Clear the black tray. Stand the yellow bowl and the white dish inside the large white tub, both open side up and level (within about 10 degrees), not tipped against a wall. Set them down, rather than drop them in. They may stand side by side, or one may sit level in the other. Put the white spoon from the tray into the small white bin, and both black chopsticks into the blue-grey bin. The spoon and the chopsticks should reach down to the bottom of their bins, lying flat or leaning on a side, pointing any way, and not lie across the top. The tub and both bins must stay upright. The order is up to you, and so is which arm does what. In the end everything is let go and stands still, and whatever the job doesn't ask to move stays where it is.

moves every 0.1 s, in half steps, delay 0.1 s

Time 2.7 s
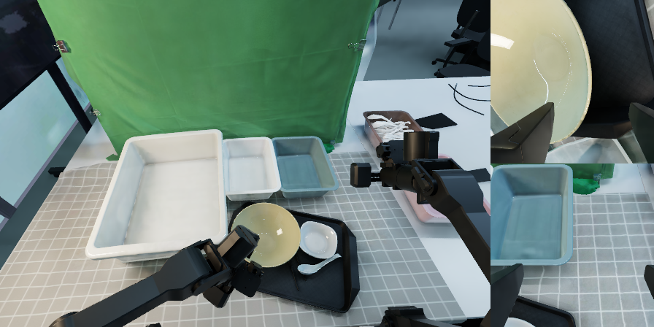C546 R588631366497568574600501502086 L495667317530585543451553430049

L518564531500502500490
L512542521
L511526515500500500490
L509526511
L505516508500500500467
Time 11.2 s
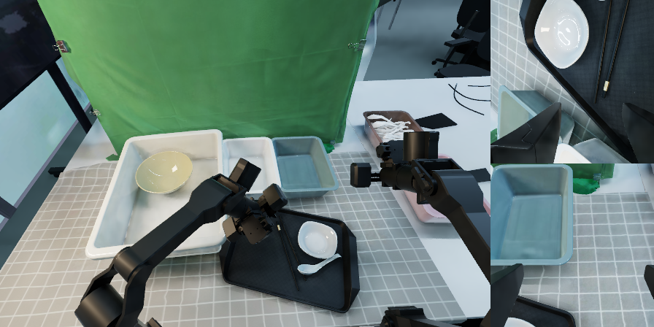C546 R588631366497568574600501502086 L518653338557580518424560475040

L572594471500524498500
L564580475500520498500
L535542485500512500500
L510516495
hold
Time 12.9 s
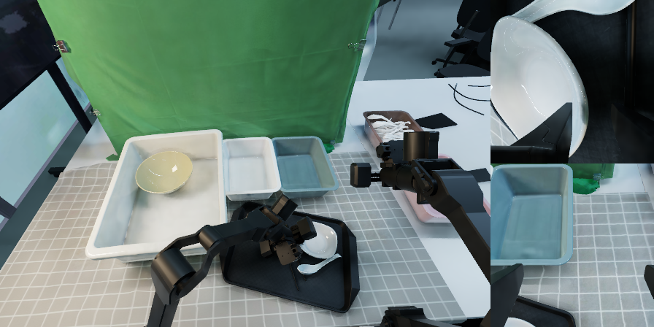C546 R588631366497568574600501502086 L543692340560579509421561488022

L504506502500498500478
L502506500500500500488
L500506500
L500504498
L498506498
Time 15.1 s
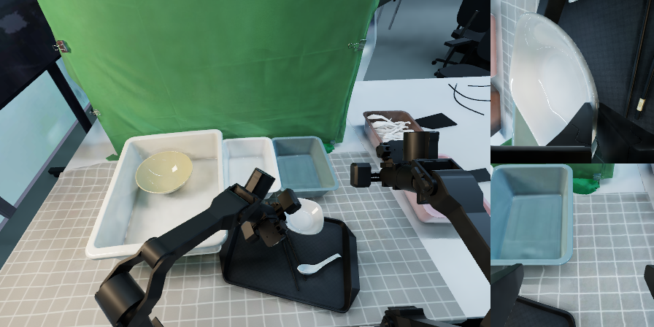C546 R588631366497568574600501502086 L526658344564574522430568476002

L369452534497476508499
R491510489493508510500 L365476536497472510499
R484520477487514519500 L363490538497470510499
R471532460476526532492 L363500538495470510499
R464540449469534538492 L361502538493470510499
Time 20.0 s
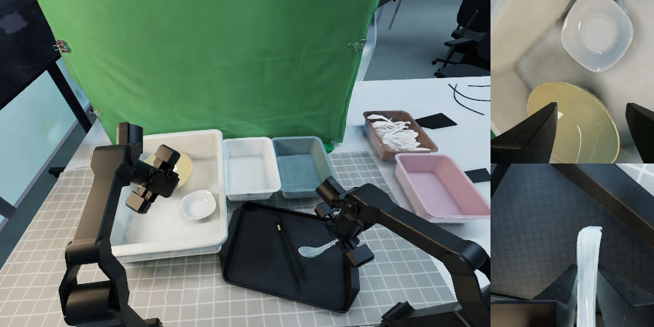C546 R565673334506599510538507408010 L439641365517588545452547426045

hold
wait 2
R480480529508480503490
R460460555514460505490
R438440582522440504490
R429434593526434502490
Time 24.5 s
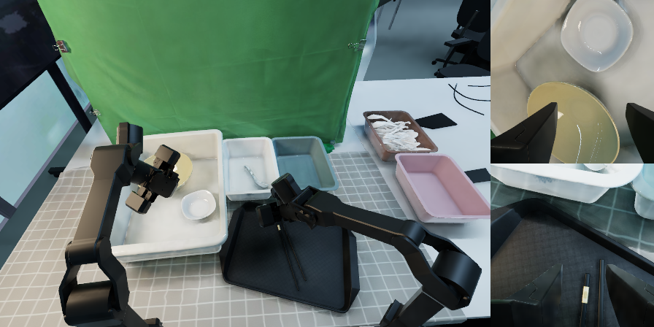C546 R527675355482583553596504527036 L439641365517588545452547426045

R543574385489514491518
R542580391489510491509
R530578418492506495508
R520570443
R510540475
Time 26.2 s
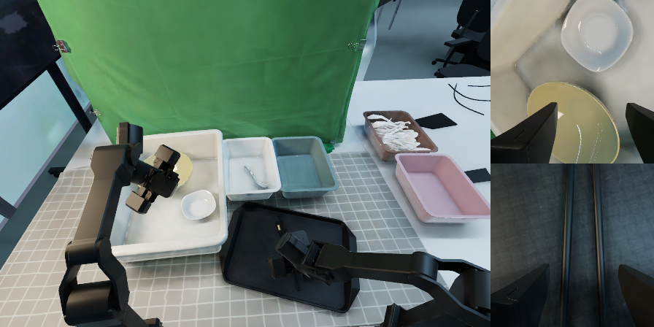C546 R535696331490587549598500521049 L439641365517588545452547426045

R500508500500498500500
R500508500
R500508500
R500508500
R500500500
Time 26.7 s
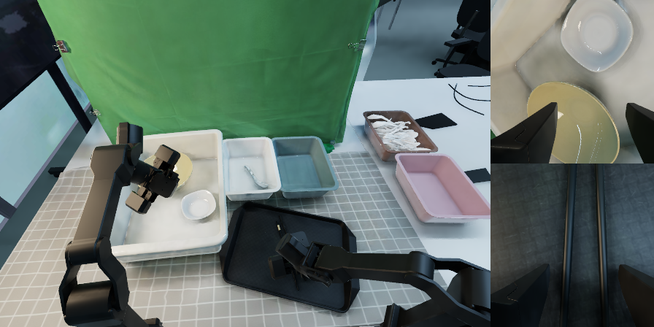C546 R535698331489586550598500522049 L439641365517588545452547426045

R500500500
hold
hold
hold
R500498498500500500460
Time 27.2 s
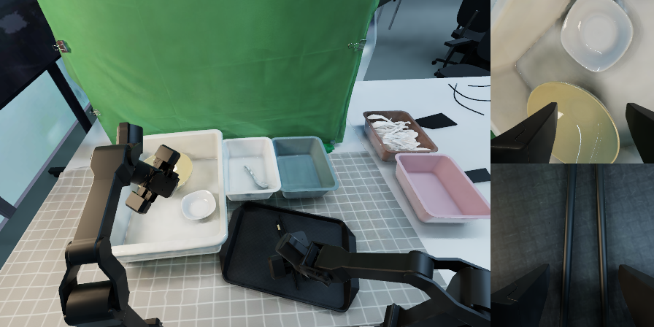C546 R535698331489586549598500522049 L439641365517588545452547426045

R500494498500500500460
R500496498500500500464
R500498500500500500486
R500498502500500500493
R500498502500500502493
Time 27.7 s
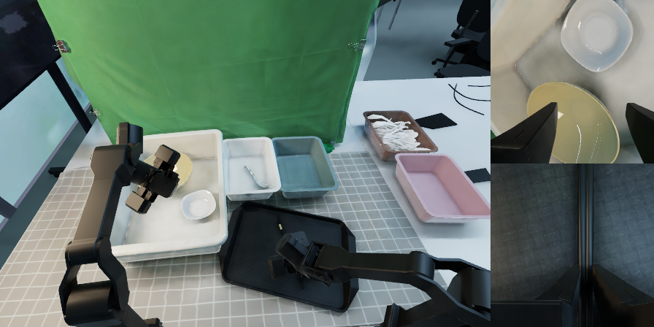C546 R535697331490587549598499522007 L439641365517588545452547426045

R500498500500500502493
hold
R500454502
R502412504
R499386510
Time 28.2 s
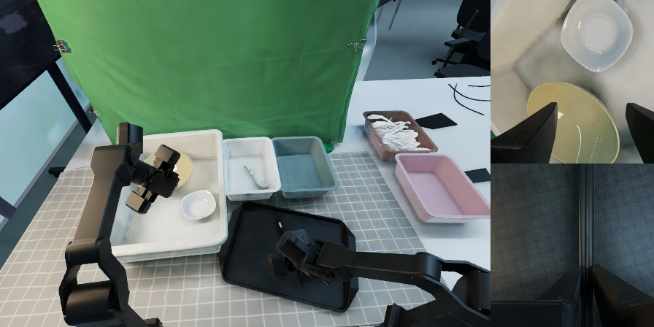C546 R535692331489587549598500522007 L439641365517588545452547426045

R497386514
R497430510
R500478502
hold
hold
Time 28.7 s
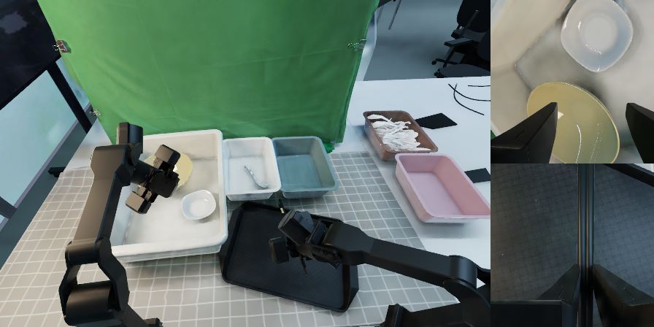C546 R535675333489587549598500522007 L439641365517588545452547426045

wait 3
R510472531
R520446560500502498493
R529432594
R536438613
R541462629
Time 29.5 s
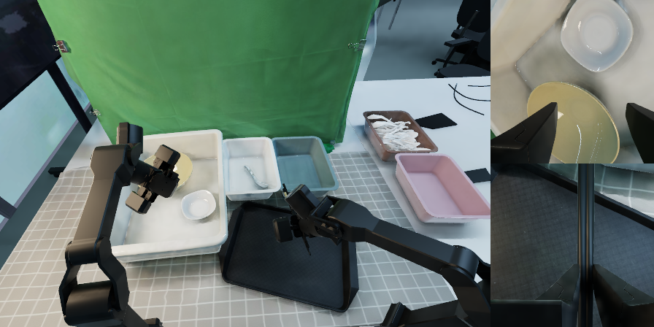C546 R539665347490587549598500520007 L439641365517588545452547426045

R540484633500496500493
R540498637502492500493
R542502639504488500493
R540504637504486500493
R540504637506484498493
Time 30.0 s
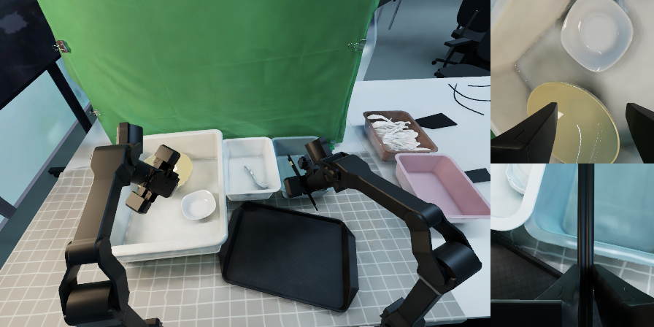C546 R550664384486587548596500527007 L439641365517588545452547426045

R538504637506482498493
R540508635506480498493
R529542596496486496493
R520576560486492493493
R504596524479496490493
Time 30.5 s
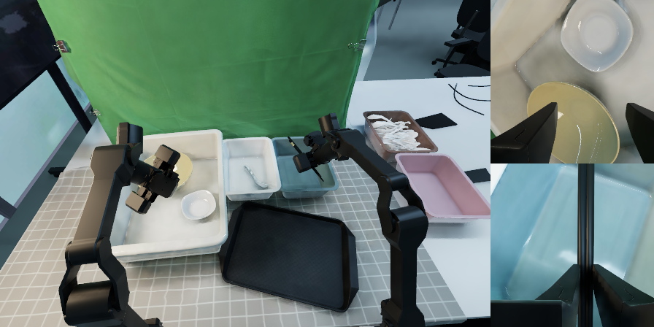C546 R558673410482588544592499539007 L439641365517588545452547426045

R503598510479498488493
R502578502483500491493
R502560500484500493493
R500530500492500497525
R500512500498500498525
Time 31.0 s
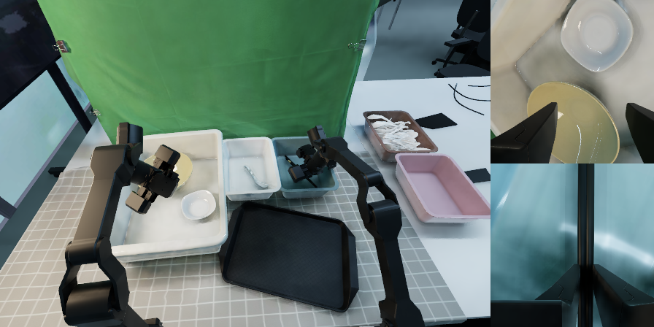C546 R558690411487594531591499541009 L439641365517588545452547426045

R502504500500502500521
hold
hold
hold
hold
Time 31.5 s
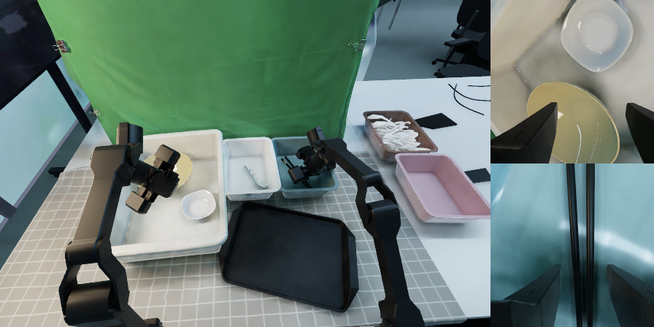C546 R558691411487594531591499541032 L439641365517588545452547426045

hold
R503456486512500503500
R504410474524500506500
R511376455532500506517
R514364443533500508517
R516378441530500506519
R514394447528500506509
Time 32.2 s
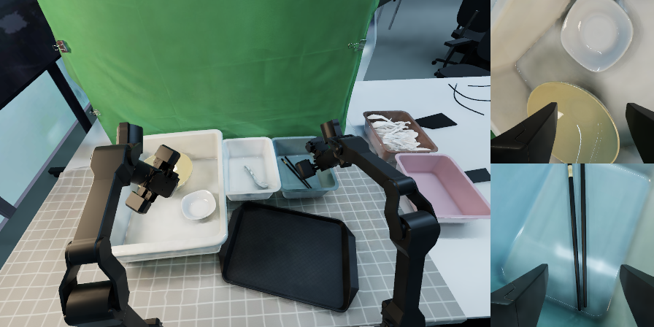C546 R561663401482583553592494540053 L439641365517588545452547426045

R508442471516500503507
R503480490
hold
hold
hold
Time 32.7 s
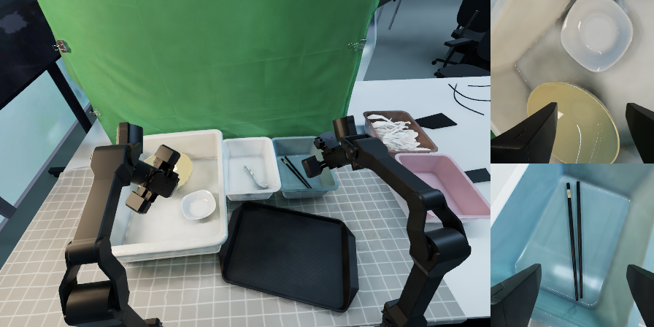C546 R561655397481579558592493539061 L439641365517588545452547426045

hold
hold
hold
hold
hold
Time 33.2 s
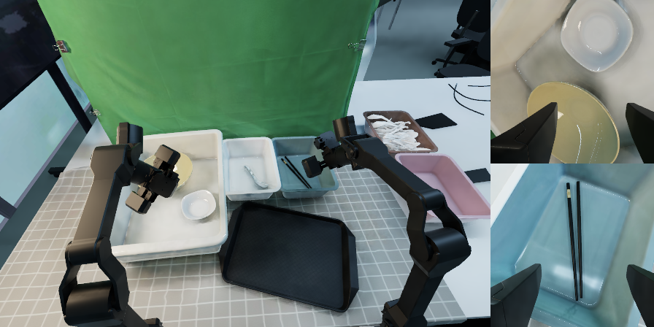C546 R561655397481579558592493539061 L439641365517588545452547426045

hold
hold
hold
hold
hold
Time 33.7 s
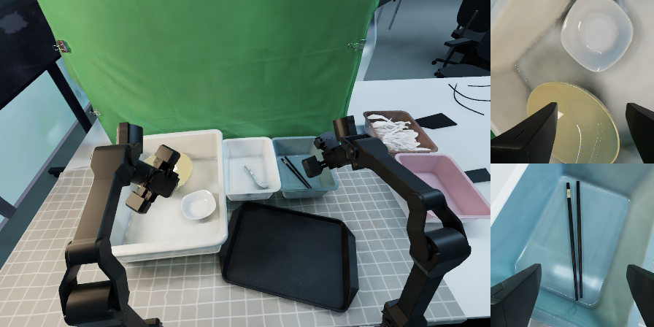C546 R562655397481579558592493539061 L439641365517588545452547426045

done
